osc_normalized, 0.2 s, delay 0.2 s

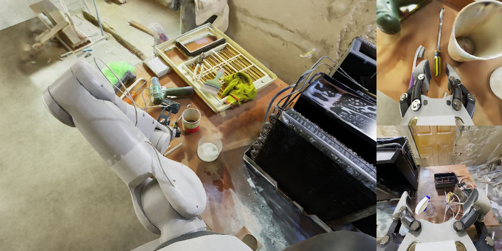R 457 -349 401, 93 26 -27, 26 -96 -1, 126. L 118 622 29, 45 55 -71, 74 -68 -6, 36. Camera -22 79 865, 20 52 -83, 93 -36 0

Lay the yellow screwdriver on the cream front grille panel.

[0.000, 0.000, 0.000, 0.000, 0.000, 0.000, -1.00, -0.001, -0.002, -0.016, 0.000, 0.000, 0.000, 0.48]
